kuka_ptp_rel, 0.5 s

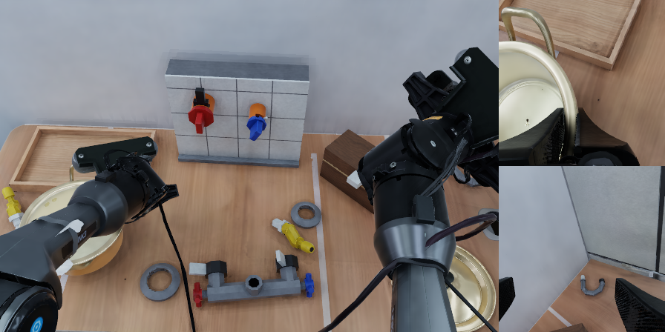R joints -9 58 -51 -59 41 87, 287 -301 314, 70 -62 -36, -72 -62 -32, 92. L joints -13 76 -36 41 42 -64, 271 200 92, 40 37 -84, 45 -88 -17, 13. Camera -133 -41 702, 64 4 -77, 6 -100 0

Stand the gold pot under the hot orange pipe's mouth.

L: PTP_REL {A1 -3.07, A2 -4.81, A3 2.57, A4 -12.14, A5 -4.32, A6 25.28}
L: GRIP(0.0)
